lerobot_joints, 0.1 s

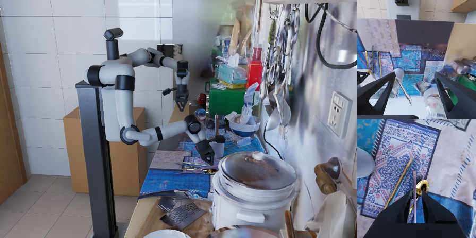R joints -4 20 -15 -111 34 78 16, 478 -142 58, 40 11 -91, 28 -96 1, 25. L joints -19 82 -17 -142 -20 -47 -85, 311 181 230, 1 0 -100, -2 100 0, 89. Camera 451 -1475 765, -9 93 -34, 100 10 0
{"right_j1.pos": -3.8, "right_j2.pos": 19.8, "right_j3.pos": -14.9, "right_j4.pos": -110.7, "right_j5.pos": 33.8, "right_j6.pos": 77.7, "right_j7.pos": 16.4, "right_grip.pos": 28, "left_j1.pos": -19.1, "left_j2.pos": 82.2, "left_j3.pos": -16.5, "left_j4.pos": -142.4, "left_j5.pos": -20.3, "left_j6.pos": -46.6, "left_j7.pos": -84.5, "left_grip.pos": 99}

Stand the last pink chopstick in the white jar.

{"right_j1.pos": -3.2, "right_j2.pos": 19.4, "right_j3.pos": -14.6, "right_j4.pos": -111.2, "right_j5.pos": 32.9, "right_j6.pos": 78.3, "right_j7.pos": 15.3, "right_grip.pos": 29, "left_j1.pos": -19.1, "left_j2.pos": 82.2, "left_j3.pos": -16.4, "left_j4.pos": -142.0, "left_j5.pos": -20.2, "left_j6.pos": -47.0, "left_j7.pos": -84.4, "left_grip.pos": 99}
